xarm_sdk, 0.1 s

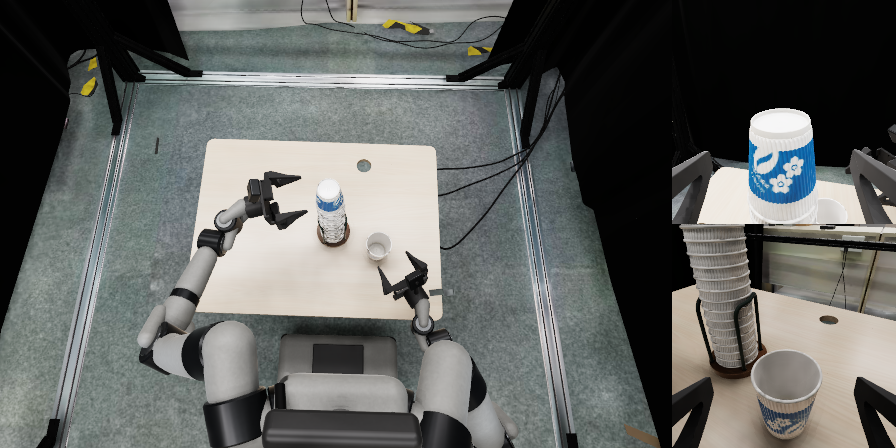R 357 -148 148, 85 51 -12, 51 -86 1, 89. L 472 110 354, 23 -96 13, -97 -23 0, 89. Camera 74 9 1340, 31 1 -95, 3 -100 0
right.set_servo_cartesian([357.3, -148.1, 148.4, 177.2, -82.9, 33.4])
right.set_gripper_position(845)
left.set_servo_cartesian([471.6, 110.2, 353.5, 0.7, -82.3, 102.5])
left.set_gripper_position(840)

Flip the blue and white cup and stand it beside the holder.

finish()
